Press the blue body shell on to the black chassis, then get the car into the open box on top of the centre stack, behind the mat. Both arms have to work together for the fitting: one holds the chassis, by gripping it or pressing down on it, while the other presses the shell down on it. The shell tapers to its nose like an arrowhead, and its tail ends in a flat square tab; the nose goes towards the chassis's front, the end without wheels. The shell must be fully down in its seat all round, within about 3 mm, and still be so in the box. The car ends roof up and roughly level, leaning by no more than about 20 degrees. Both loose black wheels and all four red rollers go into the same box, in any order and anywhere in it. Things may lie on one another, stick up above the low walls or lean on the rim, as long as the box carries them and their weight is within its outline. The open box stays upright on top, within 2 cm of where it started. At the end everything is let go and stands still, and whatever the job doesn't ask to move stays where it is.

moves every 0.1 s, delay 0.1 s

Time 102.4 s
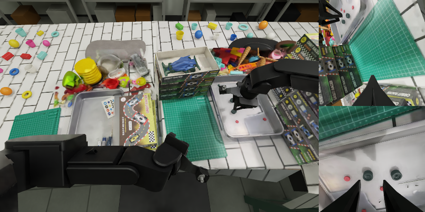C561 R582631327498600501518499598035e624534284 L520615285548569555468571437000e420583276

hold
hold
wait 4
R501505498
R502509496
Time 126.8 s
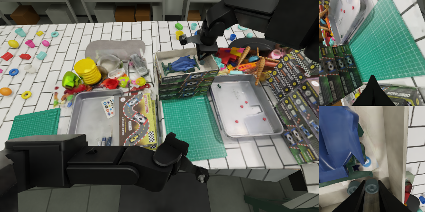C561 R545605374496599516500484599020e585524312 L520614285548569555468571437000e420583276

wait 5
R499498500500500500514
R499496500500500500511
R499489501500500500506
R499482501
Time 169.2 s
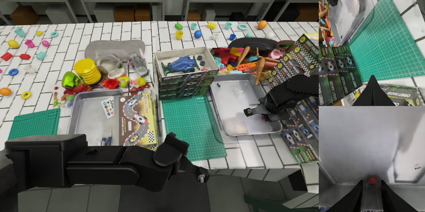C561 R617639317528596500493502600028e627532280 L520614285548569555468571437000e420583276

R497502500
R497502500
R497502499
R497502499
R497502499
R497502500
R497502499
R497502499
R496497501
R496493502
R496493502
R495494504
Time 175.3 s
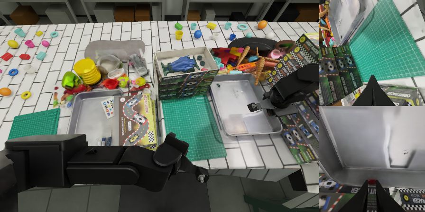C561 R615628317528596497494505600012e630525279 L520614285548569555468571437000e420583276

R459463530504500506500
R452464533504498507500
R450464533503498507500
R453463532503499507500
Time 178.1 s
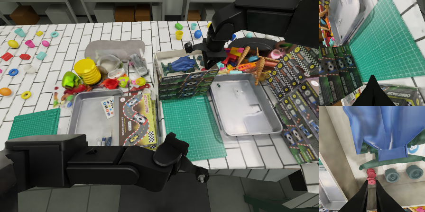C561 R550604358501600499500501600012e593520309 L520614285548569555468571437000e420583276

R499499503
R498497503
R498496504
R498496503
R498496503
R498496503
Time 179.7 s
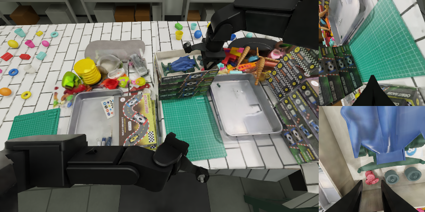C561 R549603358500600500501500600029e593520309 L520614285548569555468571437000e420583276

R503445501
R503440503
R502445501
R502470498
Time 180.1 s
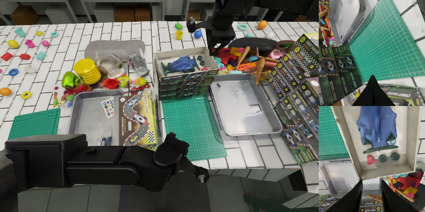C561 R548580359499600500501500600029e596509308 L520614285548569555468571437000e420583276

R504492498
R506505495
R505506495
R505506495
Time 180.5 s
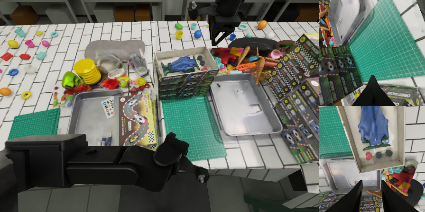C561 R548576360499600502501498600029e597505307 L520614285548569555468571437000e420583276

R505506495
R504505497
R502502498
hold
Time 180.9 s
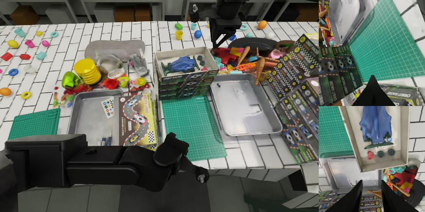C561 R549577359500600501501499600029e597505307 L520614285548569555468571437000e420583276

hold
hold
hold
hold
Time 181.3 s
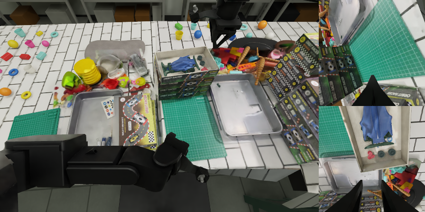C561 R549577359500600501501499600029e597505307 L520614285548569555468571437000e420583276

hold
hold
hold
hold
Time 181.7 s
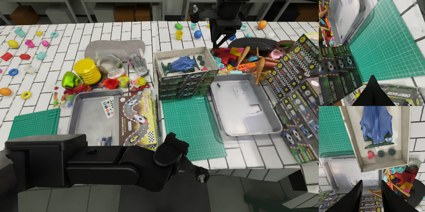C561 R549577359500600501501499600029e597505307 L520614285548569555468571437000e420583276

hold
hold
hold
hold
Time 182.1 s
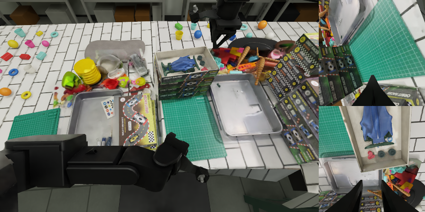C561 R549577359500600501501499600029e597505307 L520614285548569555468571437000e420583276

done
